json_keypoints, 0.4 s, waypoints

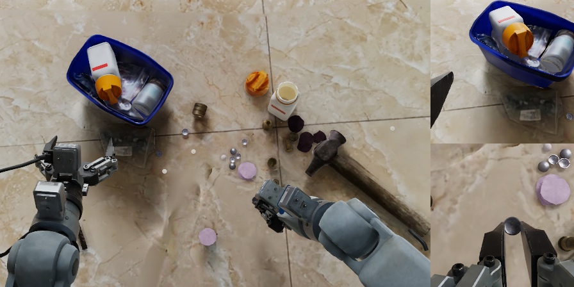R 295 -103 71, 31 43 -85, 81 -59 0, 14. L 417 223 226, 80 -10 -59, -13 -99 0, 101. Camera 128 -2 1329, 23 -2 -97, -8 -100 0
{"right": {"points": [257.2, -154.2, 173.0, 280.8, -93.2, 71.0, 308.4, -113.1, 71.1]}, "left": {"points": [321.4, 234.7, 297.3, 409.7, 162.7, 225.8, 424.9, 283.1, 226.3]}}

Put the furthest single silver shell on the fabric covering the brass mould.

{"right": {"points": [204.1, -99.4, 167.5, 228.6, -38.8, 65.6, 253.8, -56.9, 65.7]}}
